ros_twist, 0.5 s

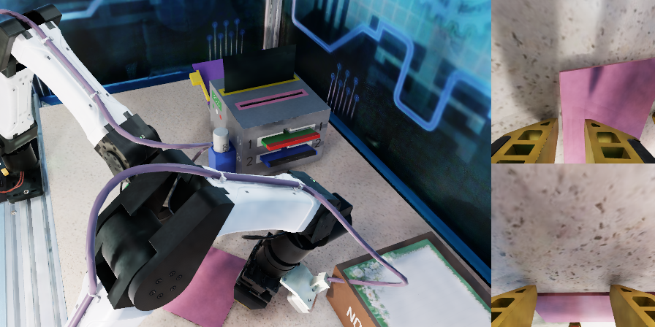R 352 -162 13, -25 27 -93, -74 -67 0, 55. L 272 -76 16, 27 -31 -91, 62 -67 41, 18. Camera 160 -514 658, 32 67 -67, 91 -41 3

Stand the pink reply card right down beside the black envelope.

right_twist: {linear: {x: 0.000, y: 0.000, z: 0.000}, angular: {x: 0.00, y: 0.00, z: 0.00}}
right_gripper: {position: 0.054}
left_twist: {linear: {x: 0.009, y: -0.010, z: -0.002}, angular: {x: 0.00, y: 0.00, z: 0.00}}
left_gripper: {position: 0.018}
